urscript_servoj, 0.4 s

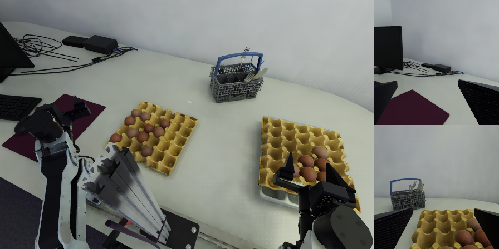R joints 0 -1 1 -2 0 0, 241 -293 212, 100 0 -3, 0 -100 0, 88. L joints 48 10 2 8 1 -2, 178 472 219, 70 71 -2, 71 -70 2, 88. Camera -61 -66 627, 58 22 -79, 35 -94 0
servoj([-0.0012, -0.0147, 0.0255, -0.0361, -0.0014, 0.0071]) # right
rq_move(0) # right
servoj([0.8311, 0.1821, 0.0434, 0.1346, 0.0128, -0.0351]) # left
rq_move(0) # left

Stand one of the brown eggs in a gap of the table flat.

servoj([1.2022, 0.2872, 0.0579, 0.2123, 0.0310, -0.0399]) # left
